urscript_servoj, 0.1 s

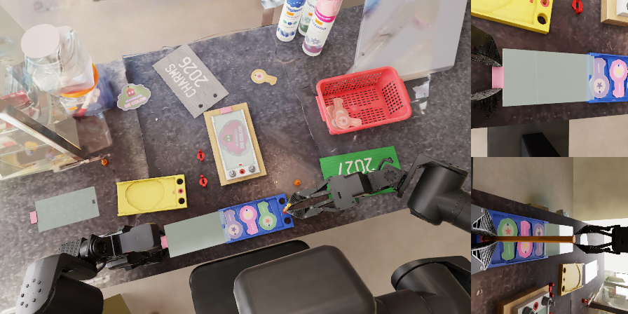R joints 35 -73 -3 -133 -33 2 45, 232 -104 35, -1 88 -47, 100 1 0, 6. L joints -127 109 -139 -154 14 45 -65, 232 228 22, 0 -42 -91, -100 -1 1, 30. Camera 166 54 931, 25 -6 -97, -25 -97 0
servoj([0.6063, -1.2738, -0.0458, -2.3269, -0.5760, 0.0345, 0.7909]) # right
rq_move(238) # right
servoj([-2.2185, 1.9010, -2.4330, -2.6814, 0.2432, 0.7801, -1.1275]) # left
rq_move(175) # left

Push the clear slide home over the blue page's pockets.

servoj([0.6088, -1.2759, -0.0442, -2.3246, -0.5736, 0.0417, 0.7874]) # right
rq_move(255) # right
servoj([-2.2602, 1.8483, -2.4719, -2.7046, 0.3017, 0.8289, -1.0667]) # left
rq_move(214) # left
